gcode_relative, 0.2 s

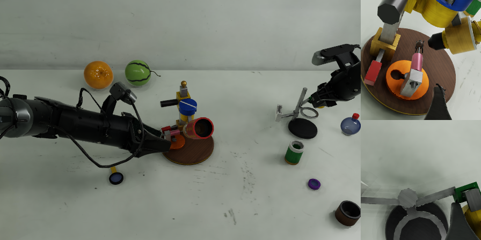R 592 -326 71, 49 18 -85, 39 -92 3, 26. L 452 60 77, 19 -87 -46, -86 -37 35, 53. Camera 18 28 527, 74 -2 -67, -1 -100 1

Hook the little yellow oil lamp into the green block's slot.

T1 G91 G1 X1.1 Y-1.6 Z1.4 A0.2 B0.1 C0.2 S24.5
T2 G91 G1 X0.0 Y0.0 Z0.0 A0.0 B0.0 C0.0 S52.1
